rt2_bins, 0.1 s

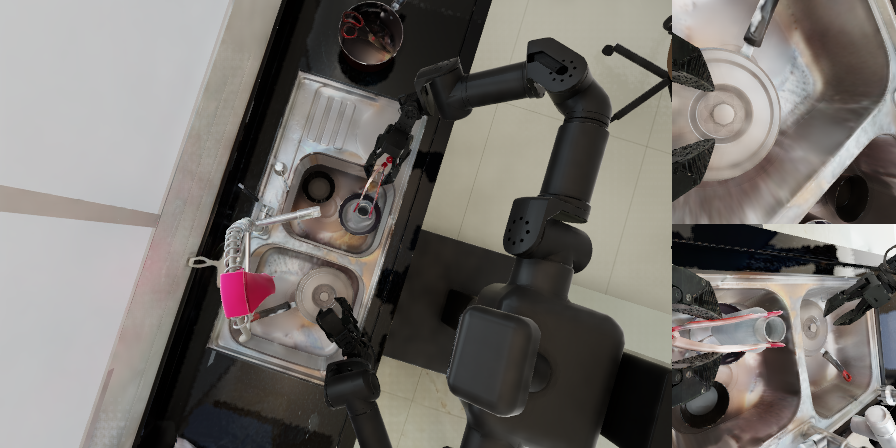R 324 -314 313, 12 68 -73, 98 -18 -1, 32. L 341 80 159, 43 -31 -85, -57 -82 0, 50. Camera 374 -100 1532, 2 -5 -100, -95 -30 0

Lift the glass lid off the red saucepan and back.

0 129 127 148 128 128 127 255 128 128 128 128 128 128 121
